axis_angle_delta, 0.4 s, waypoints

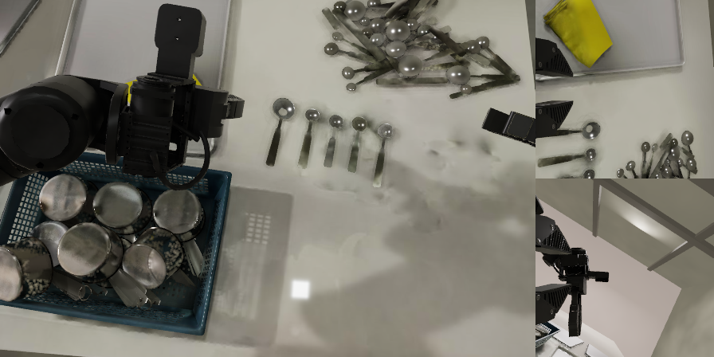R 430 -229 259, 10 94 32, 53 22 -82, 36. L 486 141 151, 53 -7 -85, -13 -99 0, 30. Camera 154 39 782, 33 3 -95, 8 -100 0

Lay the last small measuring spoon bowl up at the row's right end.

right position: 0.0 0.0 0.0; rotation: 0.84 0.53 0.03 0.1; gripper: 3.7
left position: 0.3 1.3 1.2; rotation: -0.58 -0.82 0.03 0.2; gripper: 2.9
